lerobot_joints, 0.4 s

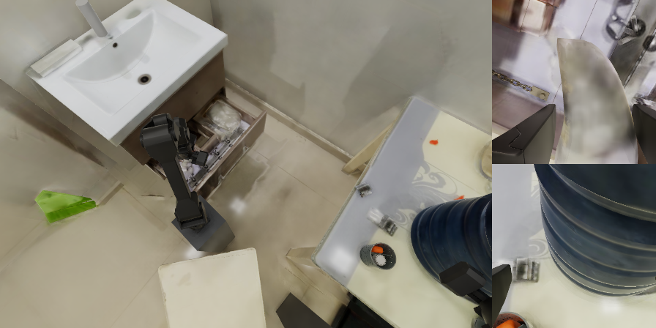R joints 0 71 74 -45 -1 0, 353 -306 645, 74 2 -67, 2 -100 0, 86. L joints 58 122 48 -11 -6 29, 147 579 254, -5 14 -99, 48 -86 -14, 40. Camera 36 108 1196, 27 26 -93, 69 -73 0
{"right_j1.pos": 0.5, "right_j2.pos": 71.2, "right_j3.pos": 73.6, "right_j4.pos": -45.0, "right_j5.pos": -0.6, "right_j6.pos": -0.4, "right_grip.pos": 100, "left_j1.pos": 58.0, "left_j2.pos": 122.0, "left_j3.pos": 48.2, "left_j4.pos": -11.0, "left_j5.pos": -6.4, "left_j6.pos": 28.9, "left_grip.pos": 47}

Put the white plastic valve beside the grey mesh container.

{"right_j1.pos": 0.5, "right_j2.pos": 71.2, "right_j3.pos": 73.6, "right_j4.pos": -45.0, "right_j5.pos": -0.6, "right_j6.pos": -0.4, "right_grip.pos": 100, "left_j1.pos": 39.7, "left_j2.pos": 102.9, "left_j3.pos": 45.6, "left_j4.pos": -26.9, "left_j5.pos": -6.3, "left_j6.pos": 26.9, "left_grip.pos": 30}
